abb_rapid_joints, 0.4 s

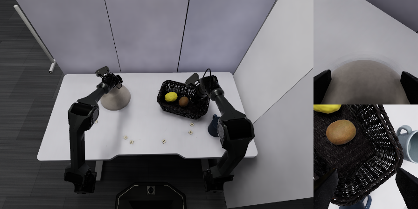R joints 10 101 -77 -8 51 -30, 410 -268 157, 37 -5 -93, 60 -75 28, 82. L joints -16 128 -100 38 49 -70, 549 262 71, 45 34 -82, 59 -81 0, 99. Camera -142 -29 946, 53 -1 -85, -1 -100 0
T_ROB_R: MoveAbsJ [10.4,101.0,-77.0,-8.4,51.4,-30.3], vmax, fine, tool0;
T_ROB_R: g_MoveTo 81.6;
T_ROB_L: MoveAbsJ [-16.0,128.5,-100.0,37.8,49.0,-69.7], vmax, fine, tool0;
T_ROB_L: g_MoveTo 99.1;

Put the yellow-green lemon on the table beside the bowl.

T_ROB_R: MoveAbsJ [15.2,112.1,-92.4,-2.1,58.3,-57.2], vmax, fine, tool0;
T_ROB_R: g_MoveTo 80.7;
T_ROB_L: MoveAbsJ [-23.0,125.2,-93.5,39.7,51.0,-78.2], vmax, fine, tool0;
T_ROB_L: g_MoveTo 99.8;
